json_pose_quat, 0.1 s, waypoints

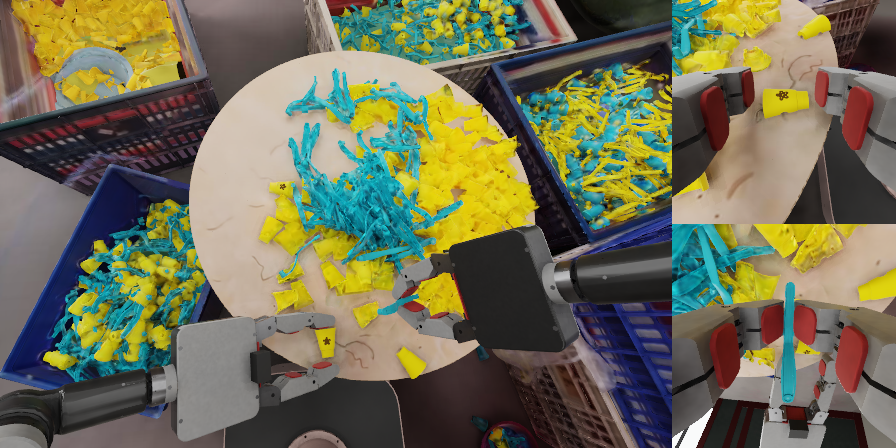R 411 -163 78, 0 42 -91, -98 -18 -8, 11. L 343 -28 30, 8 -84 -54, -99 -1 -14, 70. Camera 393 9 668, 27 -10 -96, -7 -99 9
{"right": {"position": [0.411, -0.163, 0.078], "rotation": [0.166, -0.755, 0.620, 0.136], "gripper": 0.011}, "left": {"position": [0.343, -0.028, 0.030], "rotation": [0.292, 0.599, -0.640, 0.382], "gripper": 0.070}}

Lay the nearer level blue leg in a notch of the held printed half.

{"right": {"position": [0.413, -0.163, 0.080], "rotation": [0.168, -0.753, 0.621, 0.138]}, "left": {"position": [0.343, -0.028, 0.028], "rotation": [0.292, 0.600, -0.640, 0.381], "gripper": 0.071}}
